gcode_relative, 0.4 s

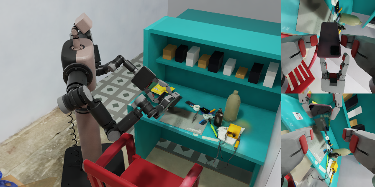R 574 -122 221, 46 78 -42, 60 8 80, 106. L 559 -22 185, 69 -47 -55, 63 2 78, 64. Camera 173 -1554 1294, 11 82 -56, 99 -14 0

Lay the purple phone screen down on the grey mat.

T2 G91 G1 X5.8 Y-17.4 Z-15.2 A12.0 B-6.2 C-10.4 S14.4
